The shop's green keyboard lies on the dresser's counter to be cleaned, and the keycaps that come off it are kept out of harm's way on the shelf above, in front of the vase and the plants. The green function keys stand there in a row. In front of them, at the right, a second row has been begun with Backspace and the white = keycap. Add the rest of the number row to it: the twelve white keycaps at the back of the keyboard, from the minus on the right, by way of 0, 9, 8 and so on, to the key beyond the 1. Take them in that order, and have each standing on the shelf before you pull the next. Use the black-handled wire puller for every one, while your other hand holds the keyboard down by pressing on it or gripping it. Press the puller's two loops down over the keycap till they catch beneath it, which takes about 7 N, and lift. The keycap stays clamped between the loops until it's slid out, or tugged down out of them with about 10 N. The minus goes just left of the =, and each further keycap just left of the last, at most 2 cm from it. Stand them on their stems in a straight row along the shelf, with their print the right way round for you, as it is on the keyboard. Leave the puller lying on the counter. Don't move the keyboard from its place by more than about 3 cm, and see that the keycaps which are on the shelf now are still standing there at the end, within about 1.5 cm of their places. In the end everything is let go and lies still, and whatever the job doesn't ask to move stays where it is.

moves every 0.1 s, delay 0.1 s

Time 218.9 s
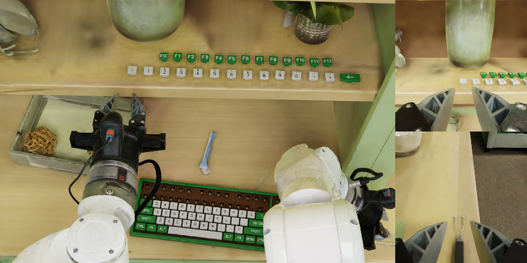C558 R604782363568574498498500400034e540669311 L476701388503518598600500497022e413733296

L500497493
L500497495
L500498498e495493501
Le495493501
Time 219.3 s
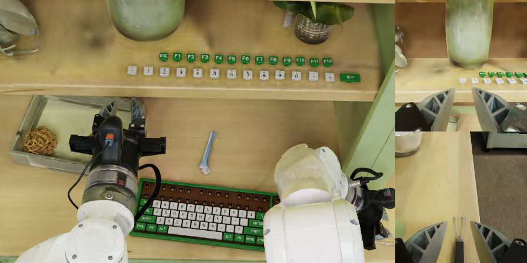C558 R604782363568574498498500400034e540669311 L476700386503518598600499497022e413733296

hold
hold
hold
hold
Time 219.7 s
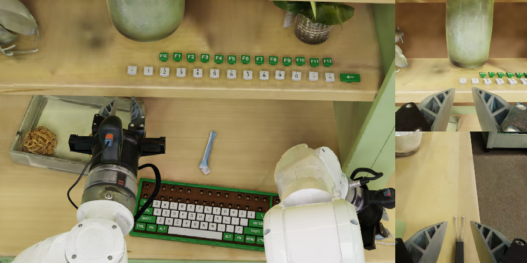C558 R604782363568574498498500400034e540669311 L476700386503518598600500497022e412732296

hold
hold
hold
hold
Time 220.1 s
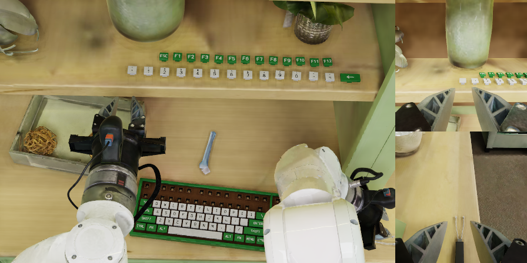C558 R604782363568574498498500400034e540669311 L476700386503518598600500497022e411732296

hold
hold
hold
hold
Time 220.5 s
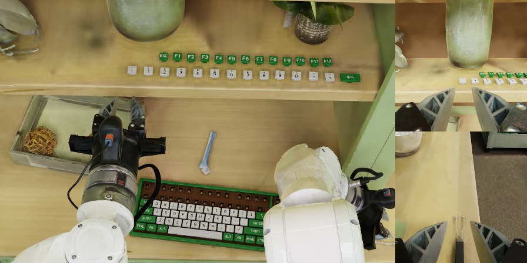C558 R604782363568574498498500400034e540669311 L476700386503517598600500497022e411732296

hold
hold
hold
hold
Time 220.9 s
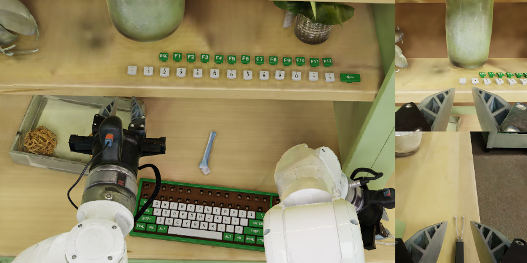C558 R604782363568574498498500400034e540669311 L476700386503517598600500497022e411732296

done
